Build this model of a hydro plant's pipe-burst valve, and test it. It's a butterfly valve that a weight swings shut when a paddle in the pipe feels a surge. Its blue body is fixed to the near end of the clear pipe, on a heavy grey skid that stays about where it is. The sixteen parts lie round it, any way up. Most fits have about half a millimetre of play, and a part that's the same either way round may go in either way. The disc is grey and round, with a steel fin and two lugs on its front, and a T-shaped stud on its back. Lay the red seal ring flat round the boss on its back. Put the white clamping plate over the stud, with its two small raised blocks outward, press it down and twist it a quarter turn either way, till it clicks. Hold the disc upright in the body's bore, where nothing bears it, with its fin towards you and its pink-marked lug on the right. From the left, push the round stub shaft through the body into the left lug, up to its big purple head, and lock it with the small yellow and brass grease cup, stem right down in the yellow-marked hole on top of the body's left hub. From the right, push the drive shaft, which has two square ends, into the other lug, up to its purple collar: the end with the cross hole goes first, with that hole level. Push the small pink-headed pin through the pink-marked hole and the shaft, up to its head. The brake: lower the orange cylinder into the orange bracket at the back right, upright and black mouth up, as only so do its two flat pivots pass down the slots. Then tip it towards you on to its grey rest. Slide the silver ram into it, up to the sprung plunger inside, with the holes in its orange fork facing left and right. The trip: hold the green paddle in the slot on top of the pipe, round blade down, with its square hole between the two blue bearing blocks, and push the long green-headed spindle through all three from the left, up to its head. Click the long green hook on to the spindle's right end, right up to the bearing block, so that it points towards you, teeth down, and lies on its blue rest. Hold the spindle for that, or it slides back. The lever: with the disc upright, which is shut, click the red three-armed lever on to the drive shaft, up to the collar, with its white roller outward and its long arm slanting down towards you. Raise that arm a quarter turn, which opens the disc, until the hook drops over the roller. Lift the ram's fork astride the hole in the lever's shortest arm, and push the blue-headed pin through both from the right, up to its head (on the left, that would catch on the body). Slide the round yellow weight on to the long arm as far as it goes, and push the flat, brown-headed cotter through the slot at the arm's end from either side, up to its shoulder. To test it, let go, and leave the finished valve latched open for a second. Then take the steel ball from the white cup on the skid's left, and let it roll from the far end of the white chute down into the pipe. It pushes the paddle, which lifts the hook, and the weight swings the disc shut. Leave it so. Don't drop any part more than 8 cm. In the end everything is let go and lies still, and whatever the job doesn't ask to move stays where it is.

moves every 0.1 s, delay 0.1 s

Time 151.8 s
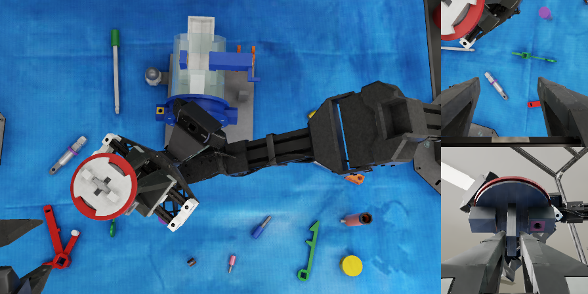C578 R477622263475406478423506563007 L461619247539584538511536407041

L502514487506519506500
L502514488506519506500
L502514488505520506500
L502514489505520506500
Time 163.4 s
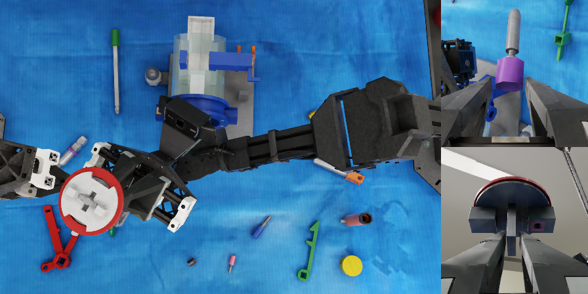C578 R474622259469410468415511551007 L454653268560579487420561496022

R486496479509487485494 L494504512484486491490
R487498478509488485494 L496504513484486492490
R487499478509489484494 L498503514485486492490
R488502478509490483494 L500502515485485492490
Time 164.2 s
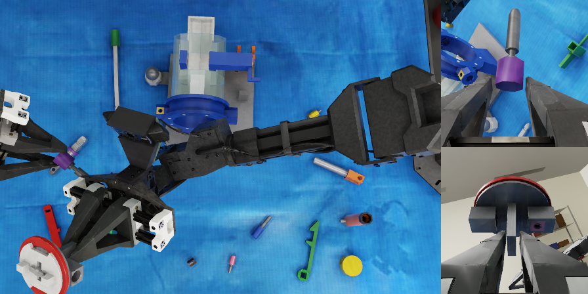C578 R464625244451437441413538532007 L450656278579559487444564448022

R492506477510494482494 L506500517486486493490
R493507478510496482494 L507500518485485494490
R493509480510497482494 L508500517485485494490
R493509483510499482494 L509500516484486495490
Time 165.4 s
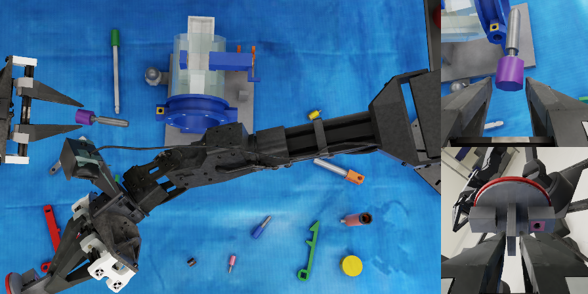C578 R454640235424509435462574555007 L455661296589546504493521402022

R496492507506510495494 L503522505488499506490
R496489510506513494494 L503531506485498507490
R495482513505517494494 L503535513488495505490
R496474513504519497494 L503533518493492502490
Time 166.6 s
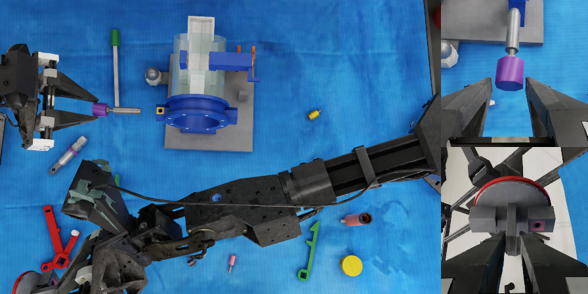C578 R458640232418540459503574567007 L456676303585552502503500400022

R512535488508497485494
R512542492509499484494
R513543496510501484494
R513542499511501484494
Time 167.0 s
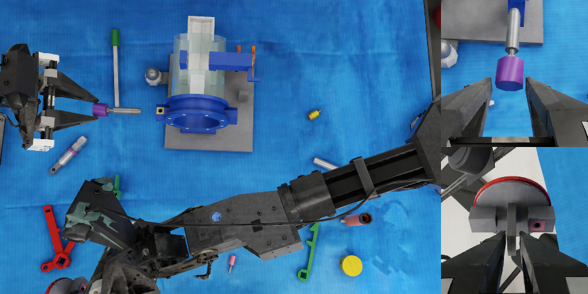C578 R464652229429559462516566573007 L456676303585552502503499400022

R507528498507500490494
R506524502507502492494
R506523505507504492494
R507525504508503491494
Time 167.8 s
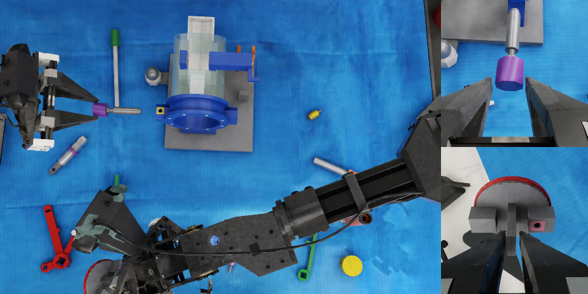C578 R471666234443579478536548580007 L456676303585552502503499400022

R501513500504501496494
R501511500503501497494
R500511500503501498494
R500511500504501498494
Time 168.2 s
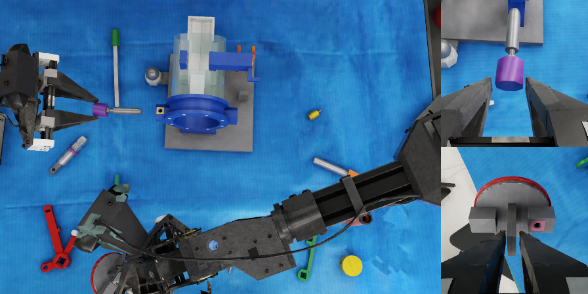C578 R472669236447583483540543581007 L456676303585552502503499400022

R501512499504501497494
R500509497
R498507495
R496505495
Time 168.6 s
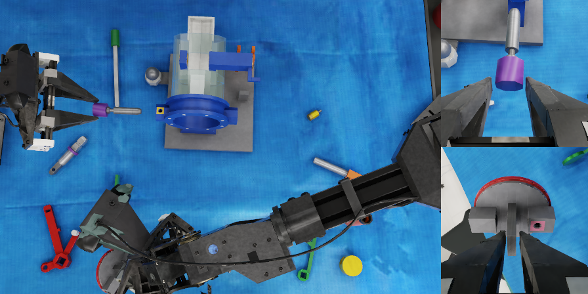C578 R474671237449585487543538581007 L456676303585552502503499400022

R496505495
R496505495
R497505495
R498503496
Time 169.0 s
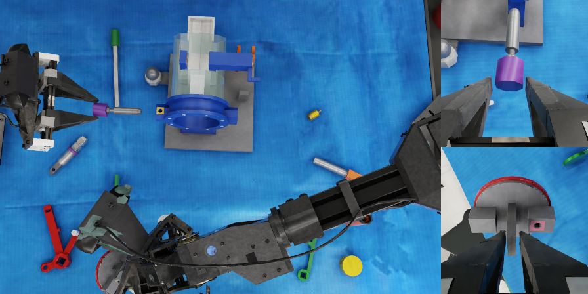C578 R473671237449585487543538582007 L456676303585552502503499400022

R498501497
R498501499
hold
hold
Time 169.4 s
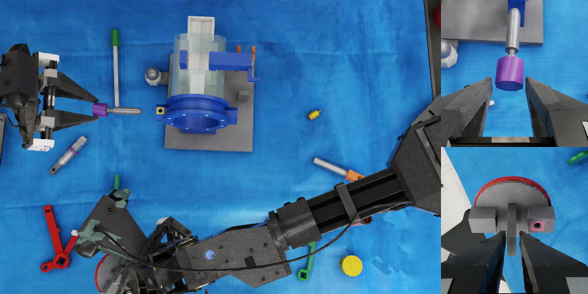C578 R473672236449585487543538582007 L456676303585552502503499400022

hold
R506509510505505496494
R512518519510509492494
R516521525513512490494
R517520527515512490494
R517517528516513490494
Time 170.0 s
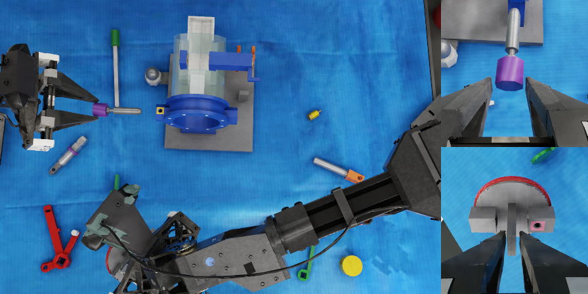C578 R476677242455590502555526580007 L456676303585552502503499400022

R516514530517514492494
R515510530517514494494
R515507530517514495494
R515504530517515496494
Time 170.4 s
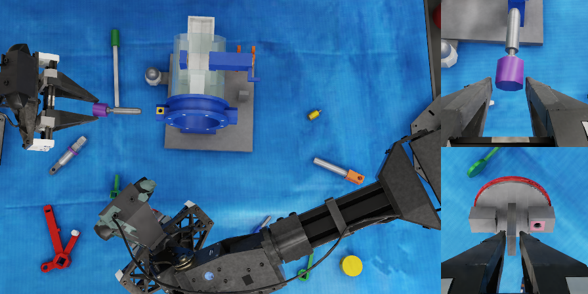C578 R481682252466590526570506571007 L456676303585552502503499400022

R515502530518515497494
R514499529518515498494
R514497529518515499494
R513495528518515501494
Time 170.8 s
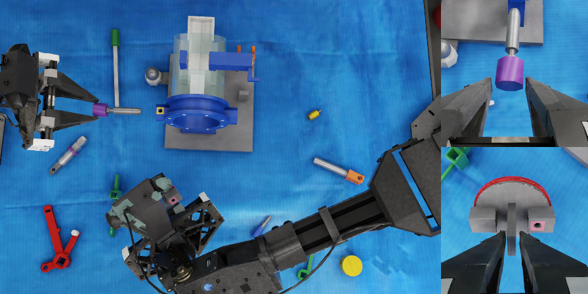C578 R486682262475584549582491557007 L456676303585552502503499400022

R513493527518515502494
R514491525519515503494
R514490524519515503494
R513489523519514504494
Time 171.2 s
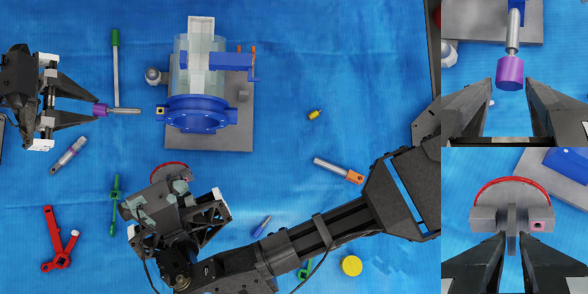C578 R490680271483571568591485538007 L456676303585552502503499400022

R513488521519514505494
R513487519519513506494
R513487519519513507494
R512487517519513508494
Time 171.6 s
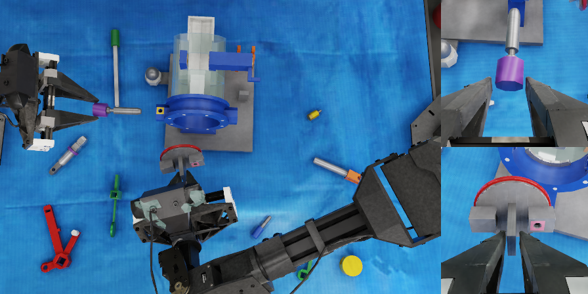C578 R494676277491555583597486520007 L456676303585552502503499400022

R512487515520512509494
R511494516519511508494
R509499515517509508494
R508502513514508506494
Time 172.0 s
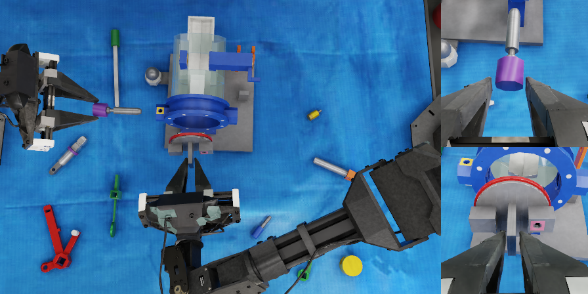C578 R497674282498536593600495504007 L456676303585552502503499400022

R506501513510505503494
R505500512506503501494
R504499514505503501494
R505501516505503500494
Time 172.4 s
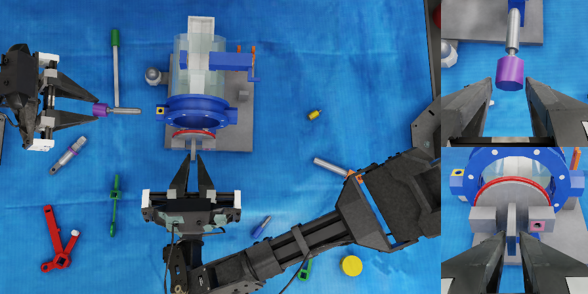C578 R497675284499528596600500501007 L456676303585552502503499400022

R504500514504503499494
R505499512503502499494
R505500513503502499494
R505499510503502499494
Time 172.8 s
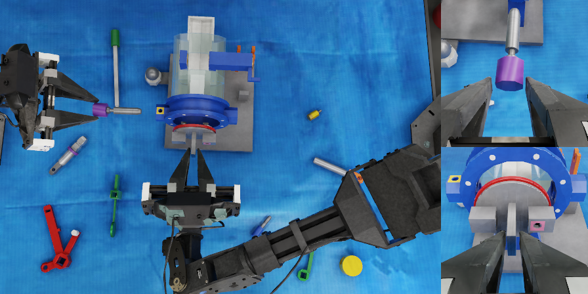C578 R498676286500527596600501499007 L456676303585552502503499400022

R504497509503502499494
R504496507503502499494
R505497506503501499494
R505497507503502499494
R504496507502502499494
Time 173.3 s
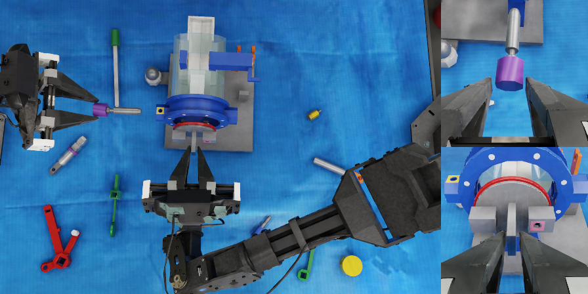C578 R498676287500527596600501499007 L456676303585552502503499400022

R503496505
R503497503
R502497501
R501496500
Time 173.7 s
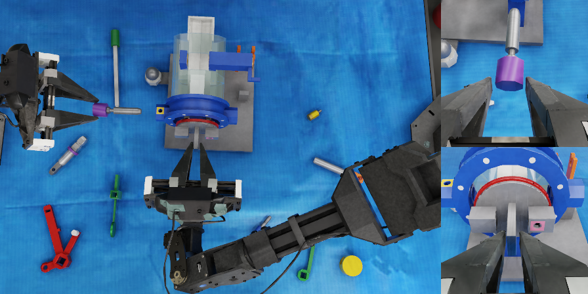C578 R499676289502525597600499498007 L456676303585552502503499400022

R500496500
R499496500
R500498500
hold
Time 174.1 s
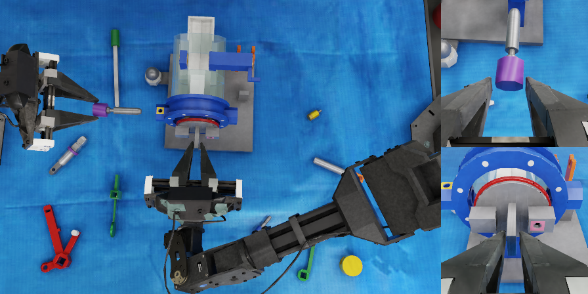C578 R499675289502525597600500498007 L456676303585552502503499400022

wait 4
R499500501499499500494
R498500502497499500494
R498500503
R499501504
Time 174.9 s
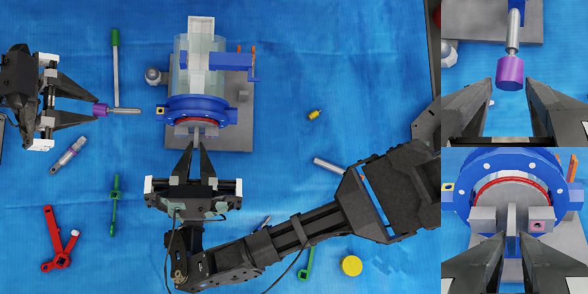C578 R498675289501526596600500498007 L456676303585552502503499400022

R499501503
hold
hold
hold
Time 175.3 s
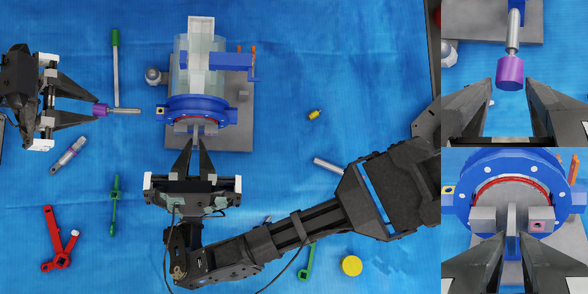C578 R498675290502527596600500498007 L456676303585552502503499400022

hold
R500501502
R501500503
R501500505
R500499505
R500500503
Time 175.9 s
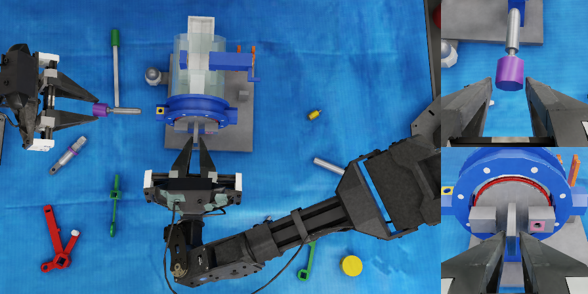C578 R498675291501528596600500499007 L456676303585552502503499400022

hold
hold
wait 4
R500500502
R500500504
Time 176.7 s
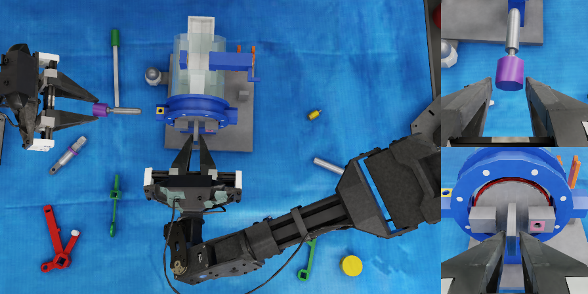C578 R498675292502528596600499499007 L456676303585552502503499400022

R500499505
R500499506
R500500505
R500500503
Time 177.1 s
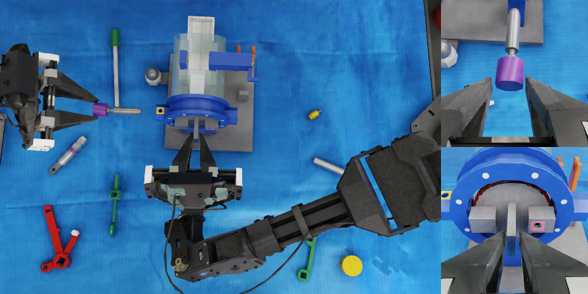C578 R498675293501528596600499499007 L456676303585552502503499400022

hold
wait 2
R500500504
R500500507
R500499507
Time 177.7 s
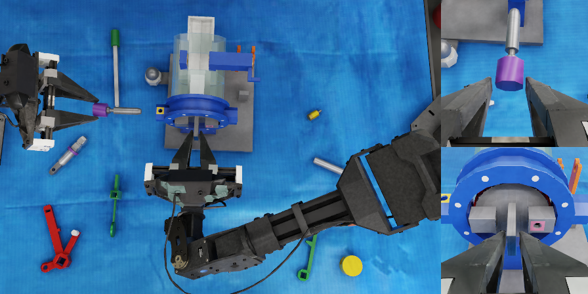C578 R498675294501528596600499499007 L456676303585552502503499400022

R500499506
R500499505
R500500503
hold
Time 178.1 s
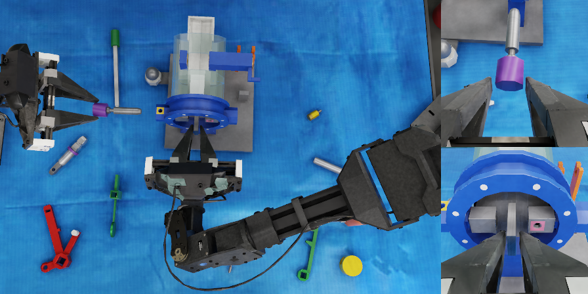C578 R498675296502528596600499499007 L456676303585552502503499400022

hold
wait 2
L503500500501500501490
L506500499502500501490
L509500498503501500490
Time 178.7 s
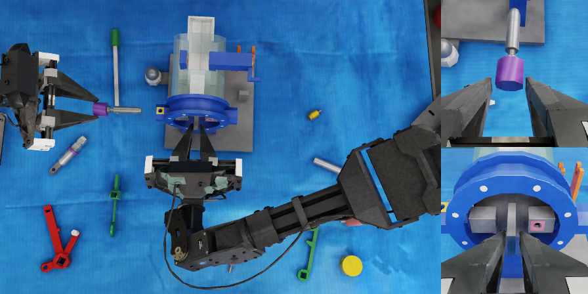C578 R498675296501528596600500499007 L457676303585552503504500400022

L509500498
L508499499
L508499499
L507499498
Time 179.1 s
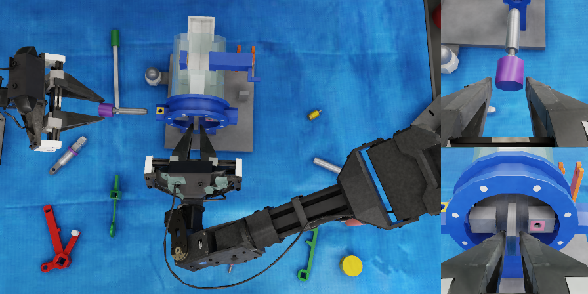C578 R498675296501528596600500499007 L459676303585553504503502400022

L506499498
L505499498
L503499499
L502499499
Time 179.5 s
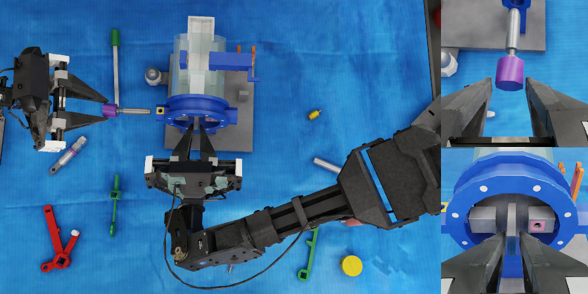C578 R498675296501528596600500499007 L460676303585553504504502400022

L502498499
L502499499
L502499499
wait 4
L502500500
L504500500501500499490
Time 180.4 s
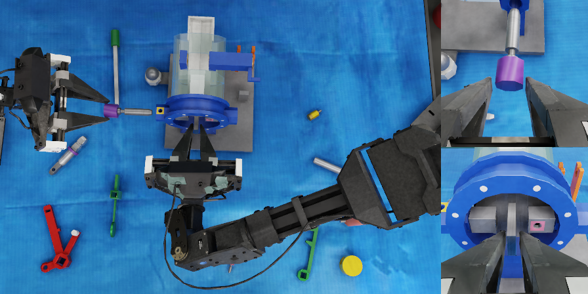C578 R498675296501528596600500499007 L461676302585552503503502400022

L506499499
L505499499
L504500500
L505500501
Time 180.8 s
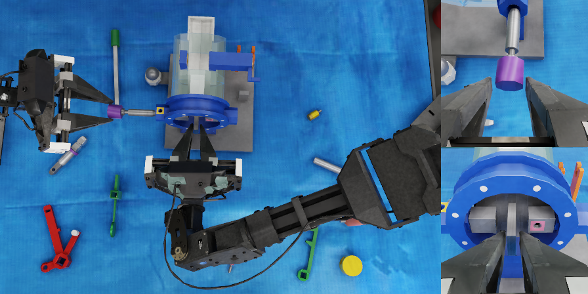C578 R498675296501528596600500499007 L463676302586552504502503400022

L504500500
L504499500
L503500500
hold
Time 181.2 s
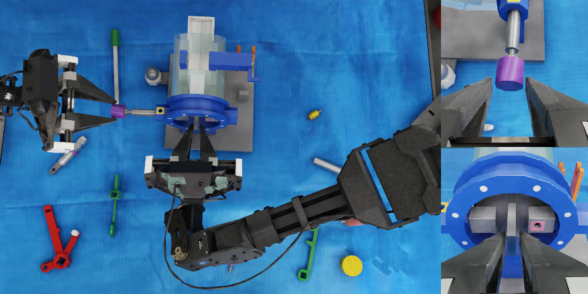C578 R498675296501528596600500499007 L464676302586551504503503400022

hold
hold
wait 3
L503500500500499499490
L506500500
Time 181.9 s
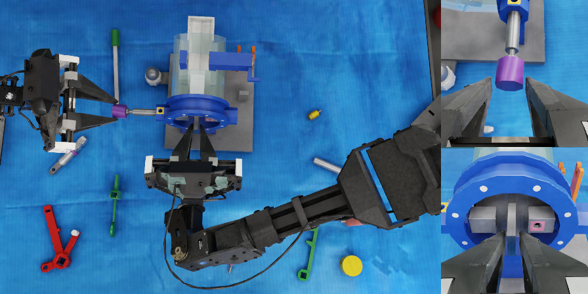C578 R498675296501528596600500499007 L465676302586551504503503400022

L509500499
L512500499
L512500500
L511499500
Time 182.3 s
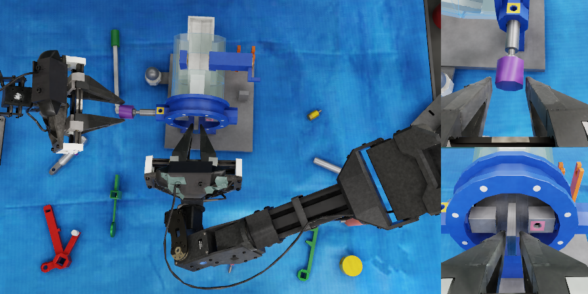C578 R498675296502528596600500499007 L467676302586551504503503400022

L510498500
L511498500
R498500501 L511499500
R497500501 L513498500
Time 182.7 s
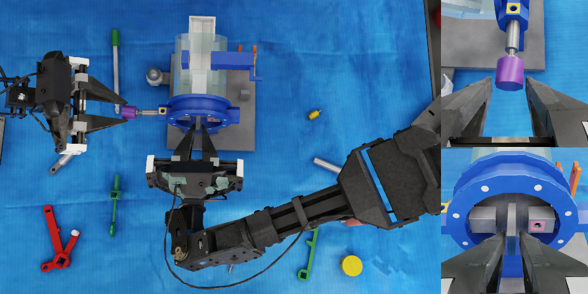C578 R499675296503528596600499497007 L469676302586551505504503400022

R497500501 L514498500
R496500501 L515498501
R496500500 L517498500
R495499500 L517498500
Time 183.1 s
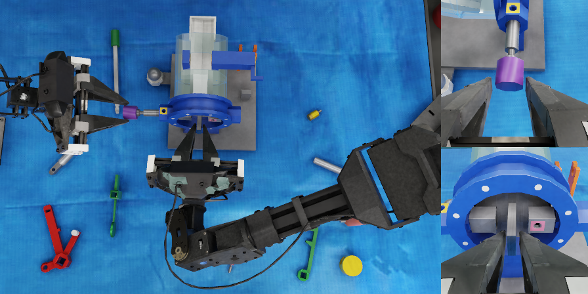C578 R500675296503528596600499497007 L469676302585552505504503400022

R495499501 L516498500
R495500501 L515498500
R495500501 L500500500500500500490
R495500501 L500500500
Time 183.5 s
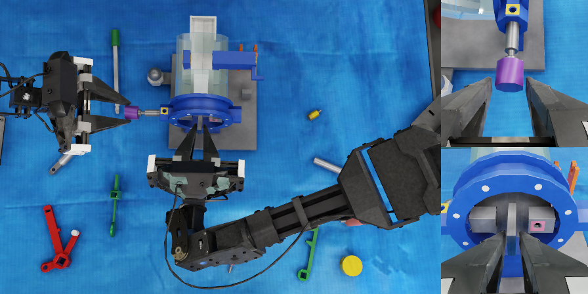C578 R500675296504528596600499496007 L470676302585553505504503400022

R495499501 L497499500
R495499501 L496500500
R495499501 L497499500
R495500501 L497499500
R495500500 L499499500
R495500501 L502499500500500499490
R495499500 L504499500
R495500501 L506499500
R495499501 L507498500500500498490
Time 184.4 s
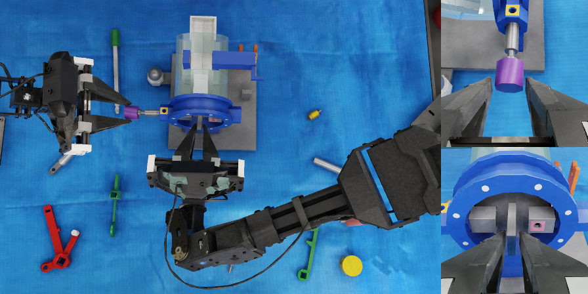C578 R500675296504528596600499496007 L470676302585552505504503400022

R495500501 L510497500
R495499501 L512497500
R495499501 L514497500
R495500501 L516496501500500497490
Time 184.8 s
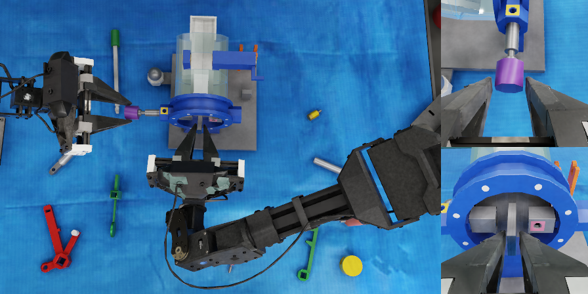C578 R500675296504528596600499496007 L470676302585552505504503400022

R495500500 L518496500500500497490
R495500500 L518496500500500497490
R494499500 L518496501
R494499500 L518496501
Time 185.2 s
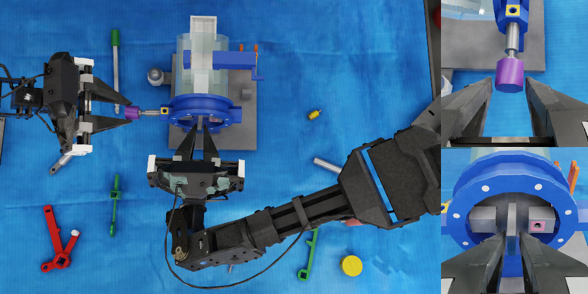C578 R500675296504528596600499496007 L470676302585552505504503400022

R494499500 L518496501
R494499500500497501494 L517496500
R494499501501497501494 L517496500
R494500501501497501494 L517496501
R493500500500497501494 L517496501
R493499500500497501494 L516496501
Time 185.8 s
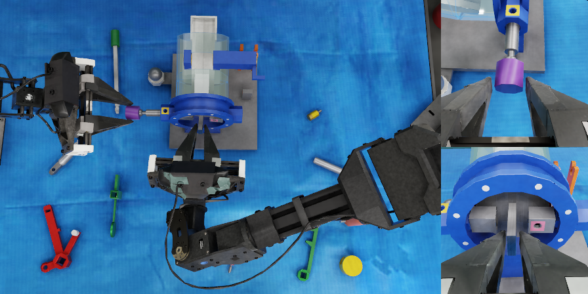C578 R500675296504528596600499496007 L471676302585552505504503400022

R493499500500497501494 L516496501
R493500500500497501494 L516496501
R493499500500497501494 L516495501500501497490
R493499500500497501494 L515496500
R493500500500497501494 L515496501
R493499500500497501494 L515495500
R493500500500497501494 L515495501
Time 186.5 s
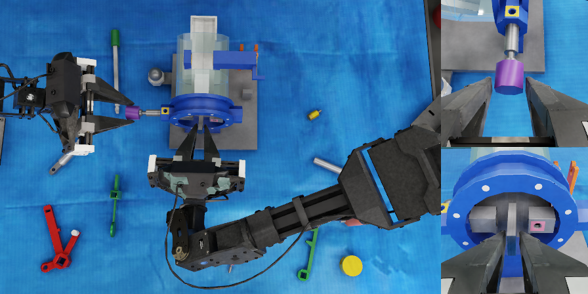C578 R500675296504528596600499496007 L471677302585552505504503400022

R493500500500497501494 L514495501
R493499500500497501494 L514495500
R493499500500497501494 L513495501
R493499500500497501494 L512494501
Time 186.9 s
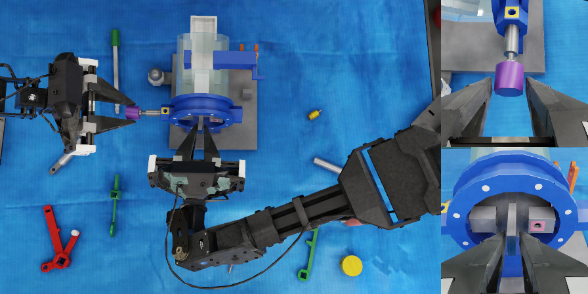C578 R500675296504528596600499496007 L472677302585552505504503400022

R493500500500497501494 L512494501
R493500500500497501494 L511493501
R493500500500497501494 L510493500
R493500500500497501494 L510492500500500497490
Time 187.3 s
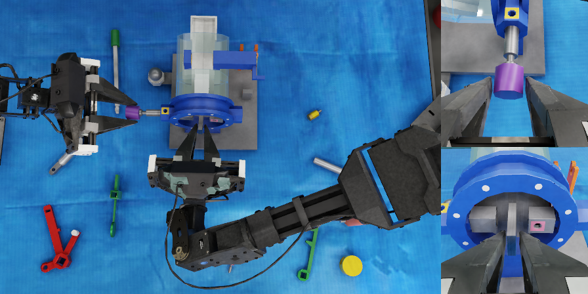C578 R500675296504528596600499496007 L472677302585552504504503400021

R493500500500497501494 L510492501500500497490
R493500500500497501494 L509493500
R493500501 L509493500
R493500500500497501494 L509492501500500497490
R493500500500497501494 L510492500500500497490
R493500500500497501494 L510492501500500497490
R493499500500497501494 L509492501500500497490
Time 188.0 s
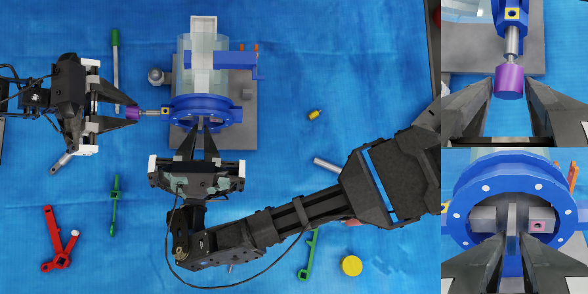C578 R500675296504528596600499496007 L472677302585552505504503400021

R493499500500497501494 L506494500
R493500500500497501494 L503495501500500498490
R493499501 L501496501
R493499500500497501494 L498498500501500499490
R493499500500497501494 L498498500
R495499501501496502494 L496499500
R497499501501495502494 L495499500
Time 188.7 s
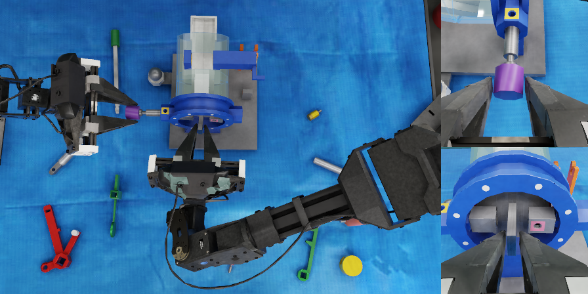C578 R500675296504527596600499496007 L472677302585552505504503400021

R498500501501495501494 L496499500
R500499501501495501494 L496499500
R499499501501496501494 L496499500
L496500500
